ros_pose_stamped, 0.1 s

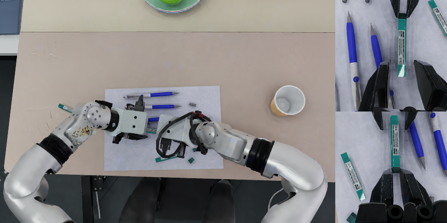R 258 8 32, 9 58 -81, 99 -14 1, 9. L 266 76 25, -8 -64 -77, -99 13 0, 28. Camera 164 -25 864, 18 5 -98, 3 -100 -5
right_pose: {position: {x: 0.2575, y: 0.0076, z: 0.0317}, orientation: {x: -0.719, y: -0.623, z: -0.235, w: 0.199}}
right_gripper: {position: 0.0086}
left_pose: {position: {x: 0.2663, y: 0.0756, z: 0.0249}, orientation: {x: 0.621, y: -0.706, z: 0.227, w: 0.255}}
left_gripper: {position: 0.0277}

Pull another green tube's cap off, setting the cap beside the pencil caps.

right_pose: {position: {x: 0.2577, y: 0.0074, z: 0.0317}, orientation: {x: -0.719, y: -0.624, z: -0.235, w: 0.198}}
right_gripper: {position: 0.0000}
left_pose: {position: {x: 0.2655, y: 0.0737, z: 0.0238}, orientation: {x: 0.618, y: -0.708, z: 0.225, w: 0.256}}
left_gripper: {position: 0.0210}
